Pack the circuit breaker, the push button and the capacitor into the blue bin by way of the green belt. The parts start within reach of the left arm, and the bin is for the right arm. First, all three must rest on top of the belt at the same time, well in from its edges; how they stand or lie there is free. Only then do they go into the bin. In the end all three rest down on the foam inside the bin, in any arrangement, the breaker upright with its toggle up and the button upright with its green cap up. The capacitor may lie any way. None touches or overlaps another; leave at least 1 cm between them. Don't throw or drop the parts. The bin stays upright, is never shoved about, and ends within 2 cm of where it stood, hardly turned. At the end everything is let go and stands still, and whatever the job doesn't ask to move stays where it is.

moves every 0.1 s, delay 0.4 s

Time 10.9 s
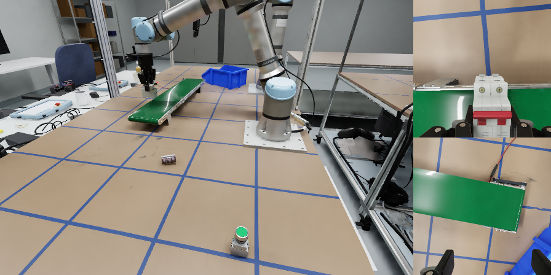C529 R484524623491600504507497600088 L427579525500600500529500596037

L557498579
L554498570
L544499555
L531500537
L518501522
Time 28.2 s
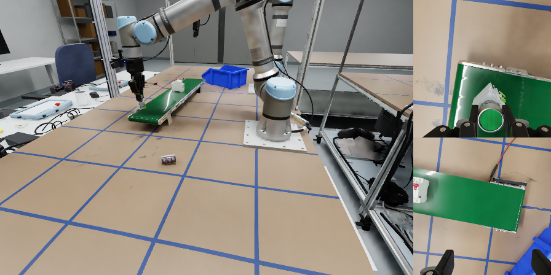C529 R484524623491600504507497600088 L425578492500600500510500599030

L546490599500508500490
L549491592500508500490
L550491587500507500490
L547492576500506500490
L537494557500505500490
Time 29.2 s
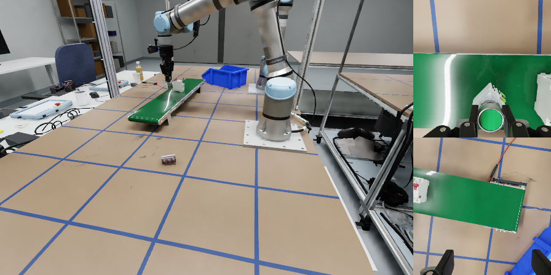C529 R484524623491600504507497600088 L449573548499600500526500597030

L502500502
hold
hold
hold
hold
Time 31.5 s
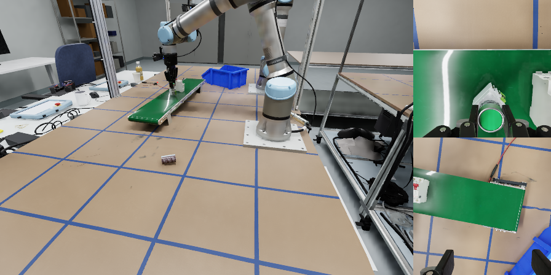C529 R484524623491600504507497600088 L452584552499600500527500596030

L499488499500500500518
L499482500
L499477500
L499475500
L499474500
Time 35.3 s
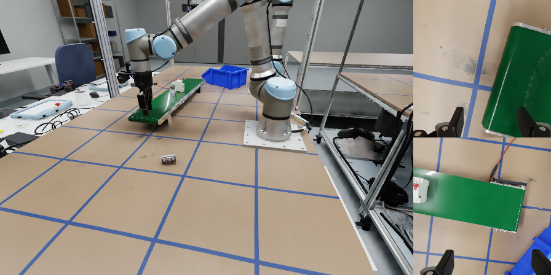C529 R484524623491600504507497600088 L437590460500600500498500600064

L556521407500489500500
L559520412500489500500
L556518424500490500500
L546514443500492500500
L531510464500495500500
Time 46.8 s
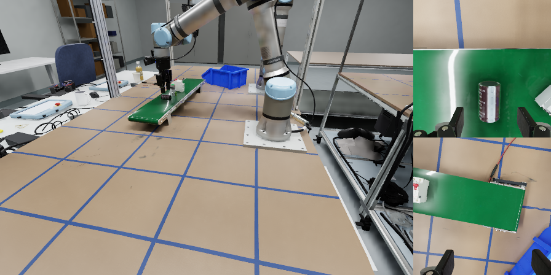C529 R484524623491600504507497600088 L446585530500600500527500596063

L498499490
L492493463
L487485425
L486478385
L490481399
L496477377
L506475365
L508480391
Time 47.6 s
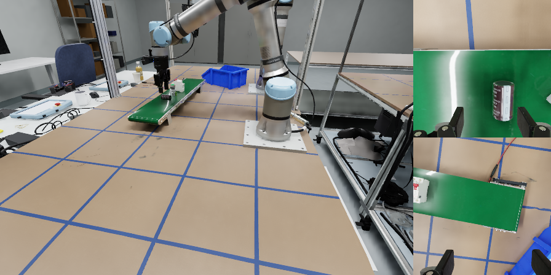C529 R484524623491600504507497600088 L443582519500600500527500596063

L515480386
L520483397
L520486413
L517491439
L512495463
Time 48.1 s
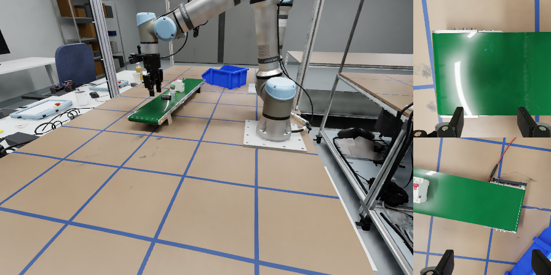C529 R484524623491600504507497600088 L441575486499600500527500596063

L507498481
L504500491
L503500496
L502501498
hold
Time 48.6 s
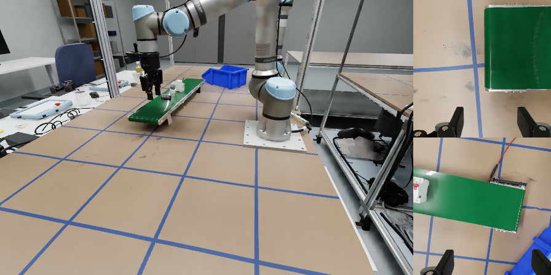C529 R484524623491600504507497600088 L446571463499600500527500596063

hold
hold
hold
hold
hold
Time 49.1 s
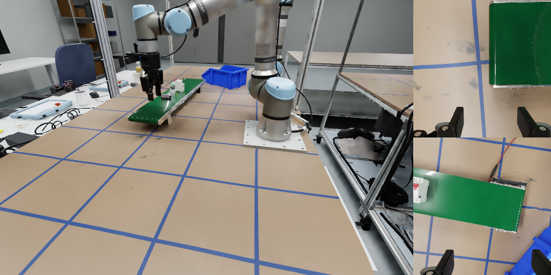C529 R484524623491600504507497600088 L447571460500600500527500596063

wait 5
R494505495
R480520480499503499500
R460542457498506498500
R442568430497510496500
R432593404496513495500
R446579418497511496500
R450592405497512495500
R467568430498509497500
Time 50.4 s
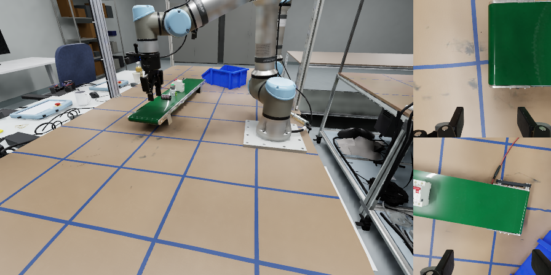C529 R479528618492600504509497600088 L447571461500600500527500596063

R470578420498509496500
R476580420499509496500
R482572428499508497500
R488553447500506498500
R494534466500504499500
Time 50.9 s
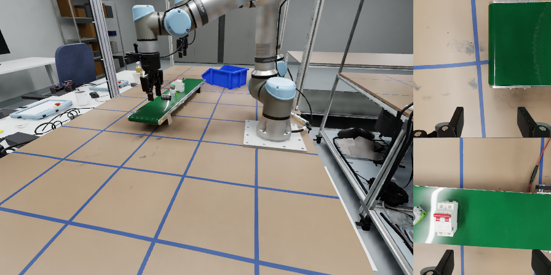C529 R462555591497600501522500598088 L447571461500600500527500596063

R497518482
R498509491
R499504496
R499502498
hold
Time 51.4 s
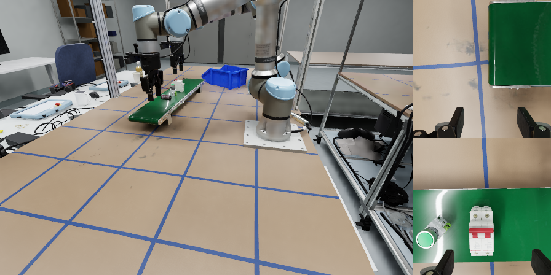C529 R458572575500600500528500596088 L447571461500600500527500596063

hold
hold
hold
hold
R500505500500499500488
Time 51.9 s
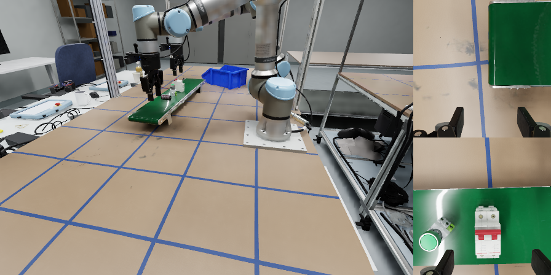C529 R457573573500600500529500596088 L447571461500600500527500596063

R499511500500499500488
R499517499500499500488
R499522499
R500520499500499499493
R500521499500499499488
R500522499500499499488
R500524499500499499488
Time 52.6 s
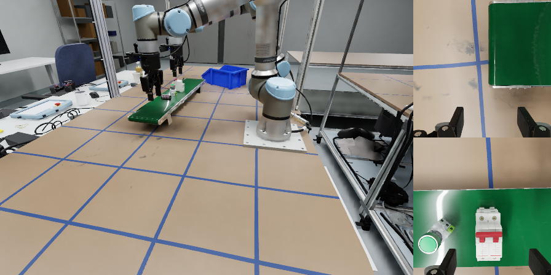C529 R457575573500600500528500596080 L447571461500600500527500596063

R499525498
R500522498500499500493
R500518499
R501514499
R501510500500500500460
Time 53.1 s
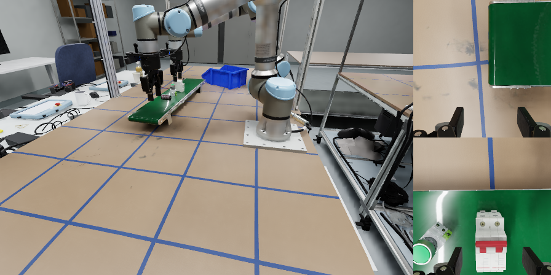C529 R457582573500600501527499596064 L447571461500600500527500596063

R501507500500500500460
R501504500500500500460
R501503500
R501502500500500499460
R501501500500500499460
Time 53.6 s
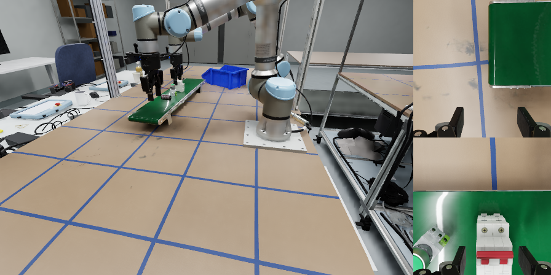C529 R456586573500600500527500596064 L447571461500600500527500596064

R501495500500500499463
R501489500500500499463
R501483500500500500463
R500478500
R500474500
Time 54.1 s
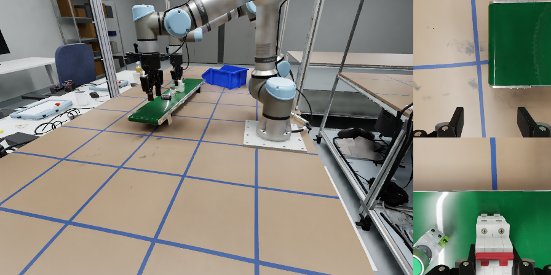C529 R456586573500600500527500596038 L447571461500600500527500596064

R500472500
R500472500
R500477500
R499477500
R499477500
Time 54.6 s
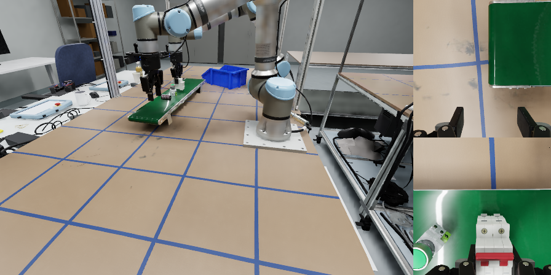C529 R457582573501600501527499596038 L447571461500600500527500596064

R499475499
R500473499
R500472499
R500472500
R500472500
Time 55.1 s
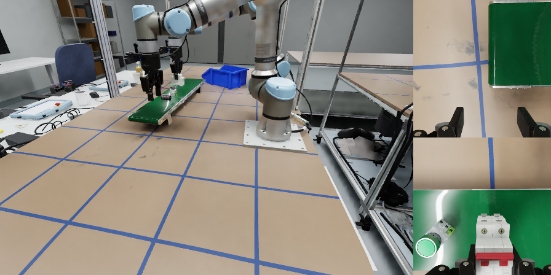C529 R457576573500600501527499596038 L447571461500600500527500596064

R500478500
R500483500
R500489500
R500493500
R500495500
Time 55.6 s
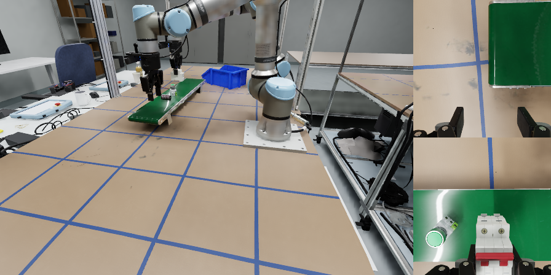C529 R457569573500600501527499596038 L447571461500600500527500596064

R500496500
R500496500
R500497500
hold
hold
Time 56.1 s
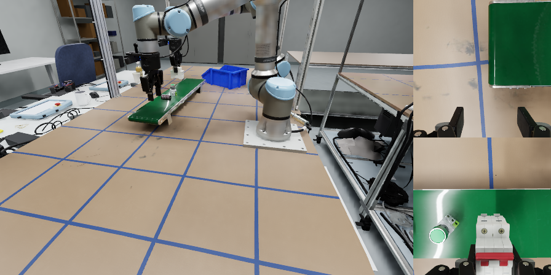C529 R457566573500600500527499596038 L447571461500600500527500596064

hold
hold
hold
R500500507
R502496527500502499490
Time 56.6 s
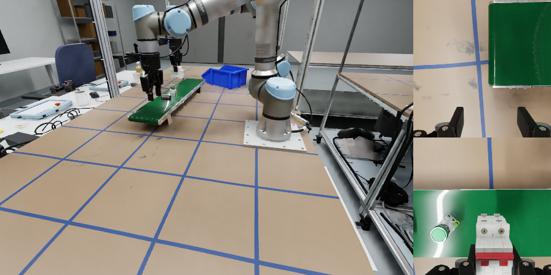C529 R457565573500600500527500596038 L447571461500600500527500596064

R506490557500504499490
R514484593500506499490
R527478626500509499490
R525482607500507500490
R540481624500509500490
R558482637500511500490
R550486611500509500490
R569488623499511500490
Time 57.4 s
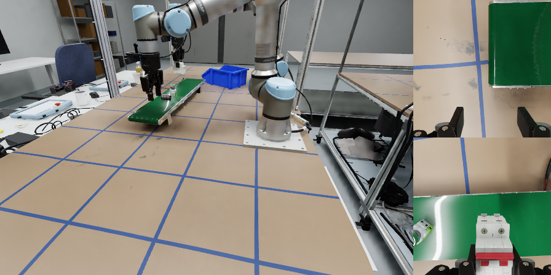C529 R459561592500600501531499595038 L447571461500600500527500596064

R555492589499508500490
R575495600499510500490
R596499605500512500490
R582501584500510500490
R598506583500512500490
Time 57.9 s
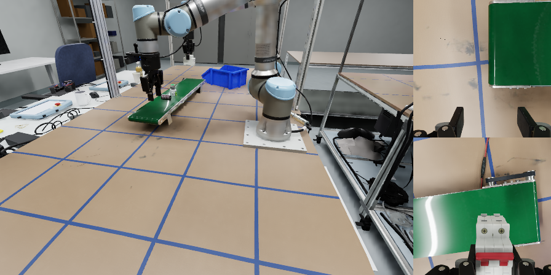C529 R474556629501600500541499591038 L447571461500600500527500596064

R608513575500512500490
R587512556500510500490
R595518550500511500490
R595523540500511500490
R596527533500511500490
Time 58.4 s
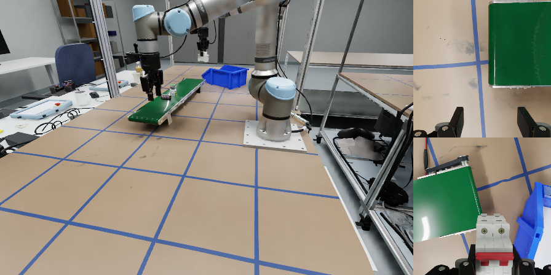C529 R499555657500600500550500586038 L447571461500600500527500596064

R590530525500511500490
R575528516500509500490
R556523509500507500490
R536516505500505500490
R520510502
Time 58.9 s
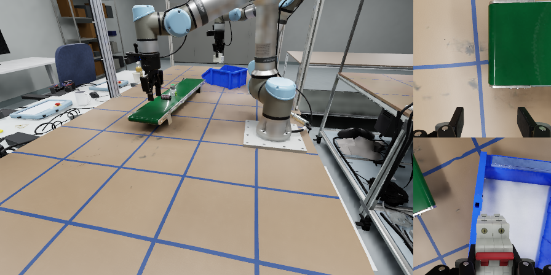C529 R531561674500600500561500579038 L447571461500600500527500596064

R510506501
R505504500
R502502500
R501502500
hold
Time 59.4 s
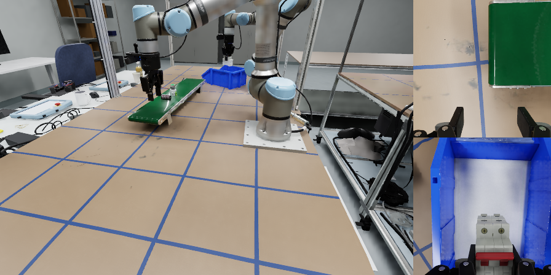C529 R544566676500600501566499575038 L447571461500600500527500596064

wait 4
R502505498
R504511497
R506516495
R507519495
R508520494
R508520494500501500490
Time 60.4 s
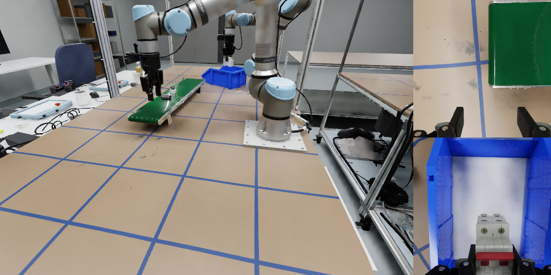C529 R545567676500600500566500575038 L447571461500600500527500596064

R508521494
R508521494
R508521494
R508522494500501500490
R508522494
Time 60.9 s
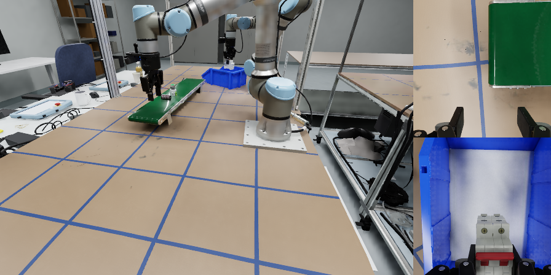C529 R547573674500600500566500575038 L447571461500600500527500596064

R508521494
R508521494500502500490
R508521494
R509522493
R509522493
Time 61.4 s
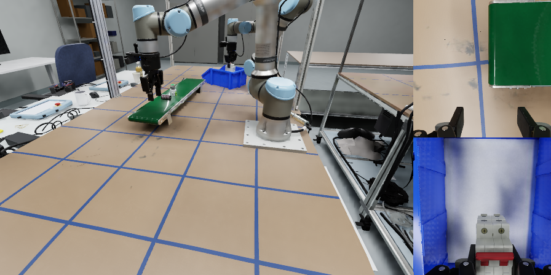C529 R549579672500600500567500574038 L447571461500600500527500596064

R509522493
R508521494
R507521495
R505522496
R504523497
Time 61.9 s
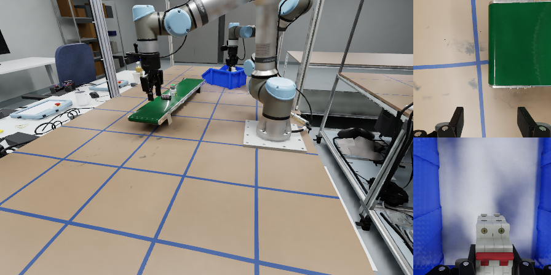C529 R552586670500600500568500573038 L447571461500600500527500596064

R504524497
R503520497
R502516498
R501512499
R500509499
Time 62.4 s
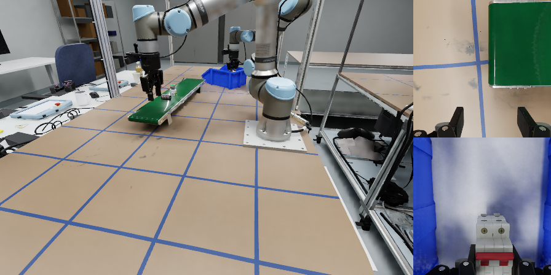C529 R554592669500600500568500573038 L447571461500600500527500596064

R500506500
R500504500500501500523
R500502500500501500523
R500500500500501500523
R500498500500500500523
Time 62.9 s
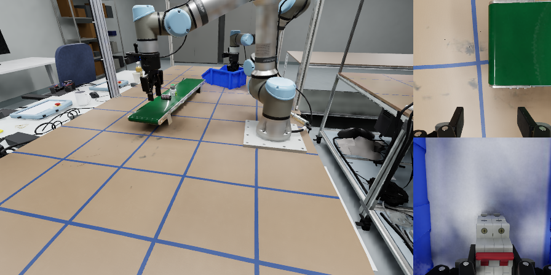C529 R554597668500600500568500573038 L447571461500600500527500596064

R499493501500500500523
R497487503500500500509
R495482505
R494479506
R493477506
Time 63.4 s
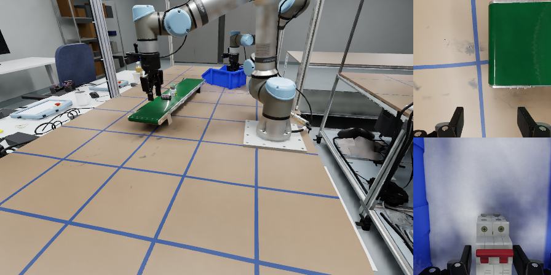C529 R554598668500600500569500573056 L447571461500600500527500596064

R493477506
R492476507
R493479506
R493479506
R494479506
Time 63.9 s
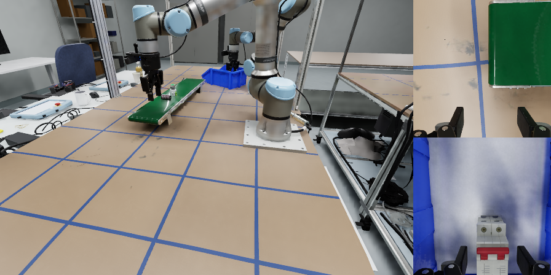C529 R553593670500600500569500573060 L447571461500600500527500596064

R493478506
R493477506
R493476506
R493476506
R493476507
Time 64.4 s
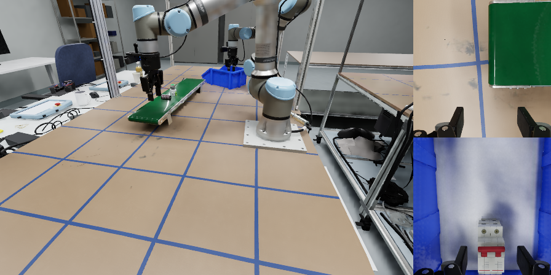C529 R551586672500600500569500573060 L447571461500600500527500596064

R494480506
R496485504
R497491502
R498494501
R499497500
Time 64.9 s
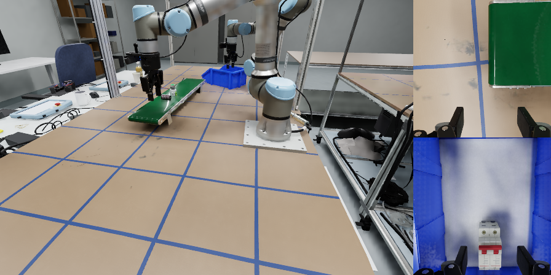C529 R549580673500600500569500573060 L447571461500600500527500596064

R500498500
hold
hold
hold
R496497501
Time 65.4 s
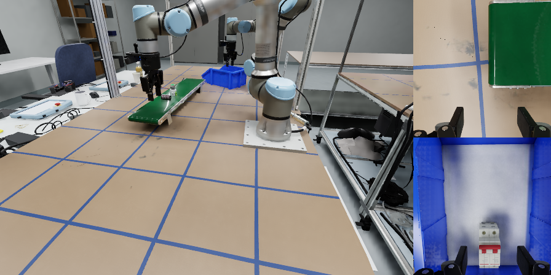C529 R548577674500600500569500573060 L447571461500600500527500596064

R486492501500498500500
R470484500500496500500
R450476497500494500500
R427469491500491500500
R404465481500489500500
R381464465500487500500
R402473468500490500500
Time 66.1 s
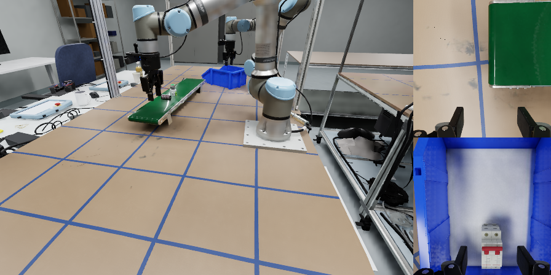C529 R545575674500600500568500574060 L447571461500600500527500596064

R389477450500489499500
R378482427500487499500
R401488436500490499500
R389493409500488500500
R419497428500491500500
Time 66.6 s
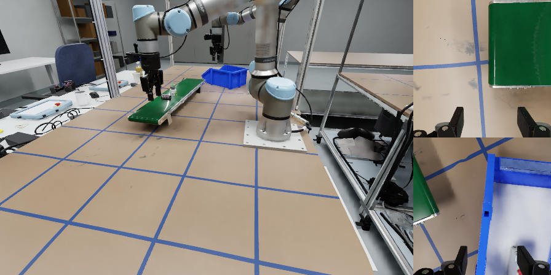C529 R517565669500600500559500581060 L447571461500600500527500596064

R408503399500489500500
R432504419500492500500
R422510386500490500500
R442509409500492500500
R437516377500490500500
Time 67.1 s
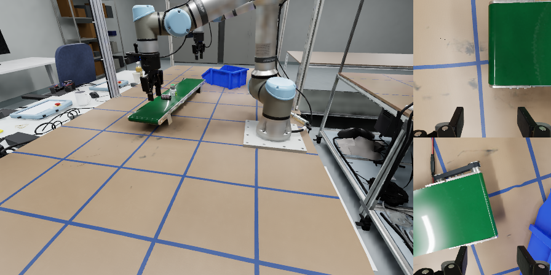C529 R486561648501600500549499587060 L447571461500600500527500596064

R454514403500493500500
R453521373500491500500
R467517402500493500500
R469523377500492500500
R476528362500491500500
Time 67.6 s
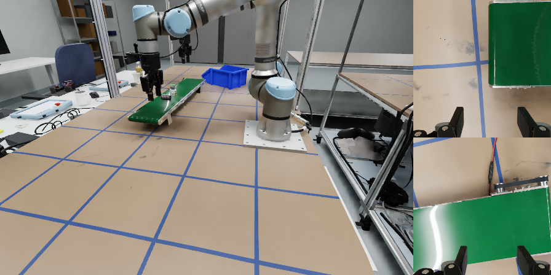C529 R464563619500600500541500591060 L447571461500600500527500596064

R484524387500493500500
R491526384500493500500
R497524396500494500500
R500521415500495500500
R501515440500497500500
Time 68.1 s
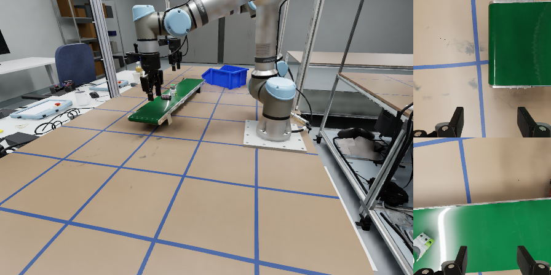C529 R452569580500600500532500595060 L447571461500600500527500596064

R502510463
R501506481
R501504491
R500503496
R500503498
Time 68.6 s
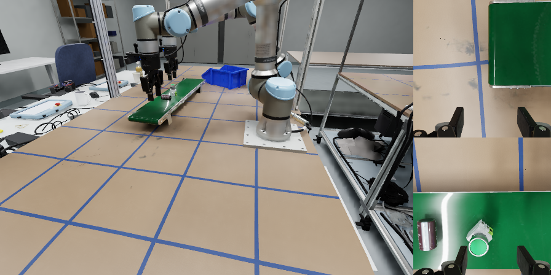C529 R451574555500600500527500596060 L447571461500600500527500596064

R500502499
hold
hold
hold
hold
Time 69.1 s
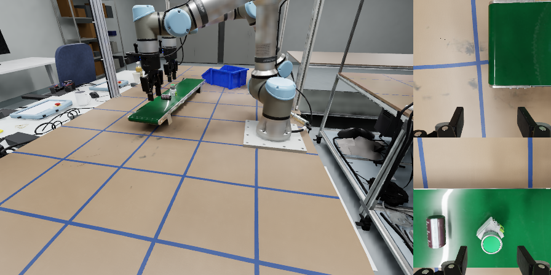C529 R451575552500600500527500596060 L447571461500600500527500596064

hold
R500506501
R500512501
R501518501
R501521501
R501521501
R501520501
R501517501
R501515501500500499493
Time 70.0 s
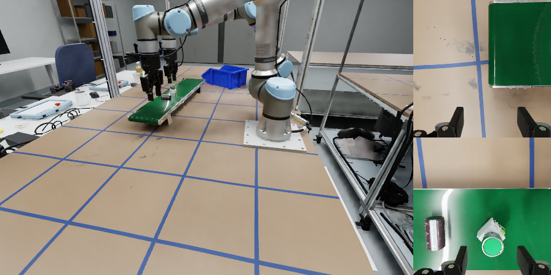C529 R451578552500600500527500596060 L447571461500600500527500596064

R501513501500500499493
R500509501500500499460
R500506501500500500460
R500504501500500500460
R501502501500500500460
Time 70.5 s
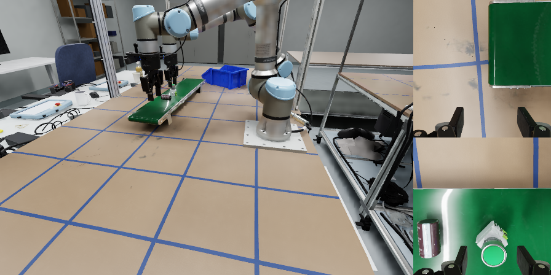C529 R451583552500600500527500596060 L447571461500600500527500596064

R501501501500500500460
R501501500500500500469
R501495501500500500471
R501489500500500500471
R501483500500500499471
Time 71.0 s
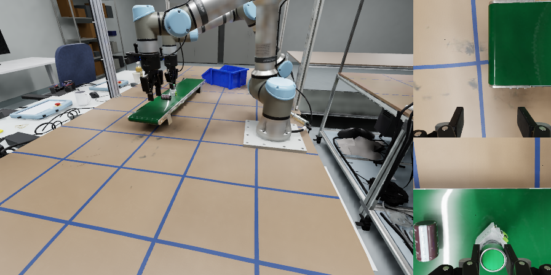C529 R451585552500600500527500596031 L447571461500600500527500596064

R500477500
R500474500
R500479500
R500484500
R500490500
